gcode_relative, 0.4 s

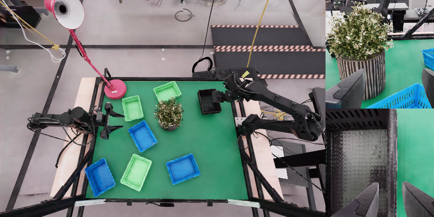R 167 -317 104, 30 23 -93, 11 -97 -21, 19. L -5 224 189, 0 -100 -7, -100 0 -3, 47. Camera -251 7 922, 40 2 -92, 1 -100 -1

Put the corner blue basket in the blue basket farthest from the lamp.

T1 G91 G1 X-6.6 Y-5.6 Z49.4 A0.3 B-0.1 C-0.1 S78.6
T2 G91 G1 X-39.2 Y16.0 Z-15.9 A10.7 B2.4 C-10.9 S31.2
